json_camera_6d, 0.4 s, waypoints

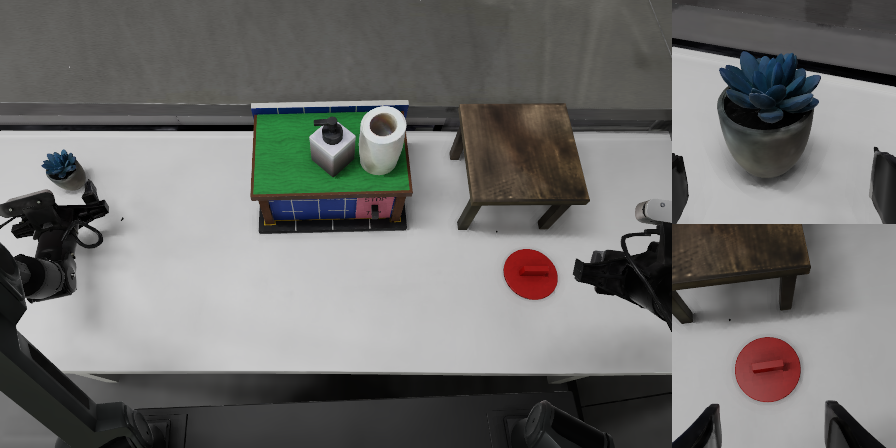R 359 48 601, 9 -21 97, 99 13 -6, 45. L -509 -57 890, -29 -66 69, 95 -28 13, 86. Camera 849, 0 -42 -91
{"right": {"position": [0.359, 0.048, 0.601], "rotation": [0.115, -0.969, -0.218, 0.989, 0.132, -0.065], "gripper": 0.045}, "left": {"position": [-0.509, -0.057, 0.890], "rotation": [-0.108, -0.692, -0.714, 0.950, -0.283, 0.130], "gripper": 0.086}}

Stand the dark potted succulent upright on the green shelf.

{"right": {"position": [0.359, 0.048, 0.601], "rotation": [0.114, -0.970, -0.217, 0.989, 0.131, -0.066], "gripper": 0.045}, "left": {"position": [-0.535, -0.107, 0.940], "rotation": [-0.117, -0.682, -0.722, 0.940, -0.311, 0.141], "gripper": 0.086}}
